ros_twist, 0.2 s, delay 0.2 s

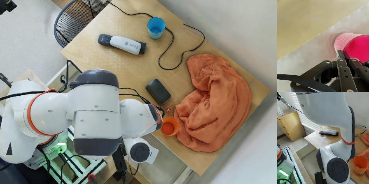R 220 -255 -125, 5 18 -98, 44 88 18, 5. Camera 163 -351 1281, 17 17 -97, 72 -69 0

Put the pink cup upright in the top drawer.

twist: {linear: {x: -0.004, y: -0.003, z: 0.000}, angular: {x: -0.01, y: -0.01, z: 0.01}}
gripper: {position: 0.034}
